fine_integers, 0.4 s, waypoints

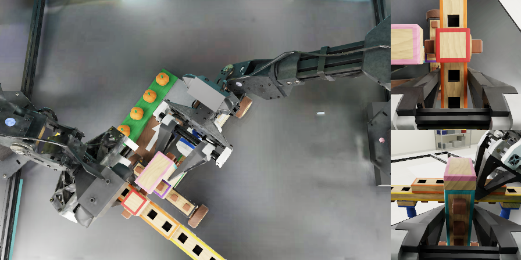R -85 58 179, -81 58 0, 58 81 -1, 31. L -128 129 177, -29 -41 -86, -81 58 0, 31. Camera -167 -22 774, 25 5 -97, 3 -100 -4
-8526,5793,17854,-4935,-15154,-4806,3102,-12805,12898,17701,12079,-23587,3305,3094

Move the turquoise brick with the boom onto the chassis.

-8527,5796,17854,-5056,-15127,-4879,0,-11662,12199,17519,12113,-23677,3159,0
